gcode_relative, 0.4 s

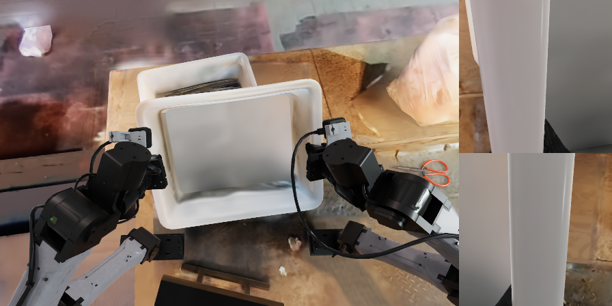R 227 -152 302, 72 20 -67, 18 -98 -9, 13. L 203 223 310, 64 -13 -76, -1 -99 16, 12. Camera 26 50 856, 33 0 -94, -3 -100 -1

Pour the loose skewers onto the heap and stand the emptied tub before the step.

T1 G91 G1 X-73.3 Y-21.8 Z-75.2 A-1.7 B18.4 C-1.7 S0.0
T2 G91 G1 X-60.4 Y-20.3 Z-79.5 A-1.5 B18.5 C-1.5 S0.0
